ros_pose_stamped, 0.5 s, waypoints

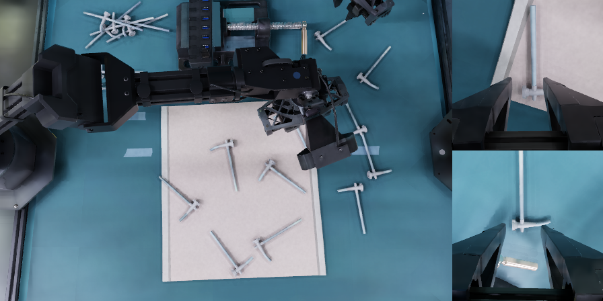R 279 -205 88, 1 0 -100, -85 -53 -1, 30. L 70 -114 48, 2 -10 -99, -34 93 -10, 25. Camera -159 4 784, 22 3 -97, 0 -100 -3
right_pose: {position: {x: 0.2791, y: -0.2045, z: 0.0879}, orientation: {x: -0.875, y: 0.485, z: -0.002, w: 0.003}}
right_gripper: {position: 0.0296}
left_pose: {position: {x: 0.0696, y: -0.1140, z: 0.0485}, orientation: {x: -0.175, y: 0.983, z: -0.053, w: 0.002}}
left_gripper: {position: 0.0246}

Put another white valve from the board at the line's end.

right_pose: {position: {x: 0.2790, y: -0.2043, z: 0.0878}, orientation: {x: -0.874, y: 0.485, z: -0.003, w: 0.004}}
right_gripper: {position: 0.0301}
left_pose: {position: {x: 0.0688, y: -0.1128, z: 0.0161}, orientation: {x: -0.180, y: 0.983, z: -0.040, w: 0.003}}
left_gripper: {position: 0.0240}
